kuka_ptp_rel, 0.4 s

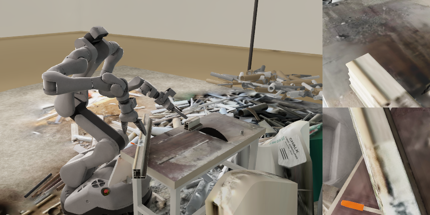R joints -57 -84 -2 -137 17 -40 64, 351 -210 109, 7 34 -94, 100 2 9, 119. L joints 63 -25 16 -126 -2 56 52, 528 206 100, 66 42 -63, 54 -84 -1, 119. Camera 1022 -1606 833, -32 88 -34, 94 34 0

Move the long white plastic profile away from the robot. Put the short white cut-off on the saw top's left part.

R: PTP_REL {A1 41.21, A2 2.74, A3 -43.59, A4 4.10, A5 -0.61, A6 4.20, A7 0.52}
R: GRIP(119.7)
L: PTP_REL {A1 -4.96, A2 0.08, A3 -0.71, A4 6.90, A5 -6.54, A6 -4.83, A7 9.64}
